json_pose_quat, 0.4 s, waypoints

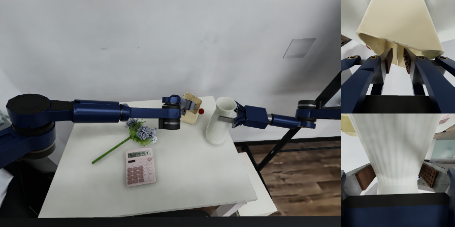R 494 -208 192, 23 97 1, -97 23 -1, 69. L 634 -102 95, 66 -29 -69, 41 91 0, 22. Base. Camera 23 -1 678, 69 -1 -73, -1 -100 0
{"right": {"position": [0.494, -0.208, 0.192], "rotation": [0.557, -0.440, 0.551, 0.439], "gripper": 0.069}, "left": {"position": [0.634, -0.102, 0.095], "rotation": [0.383, 0.193, 0.900, -0.080], "gripper": 0.022}, "base": [0.000, 0.000, 0.000]}

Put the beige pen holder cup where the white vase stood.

{"right": {"position": [0.495, -0.209, 0.189], "rotation": [0.556, -0.440, 0.553, 0.437], "gripper": 0.059}, "left": {"position": [0.630, -0.102, 0.095], "rotation": [0.381, 0.192, 0.901, -0.083], "gripper": 0.026}}
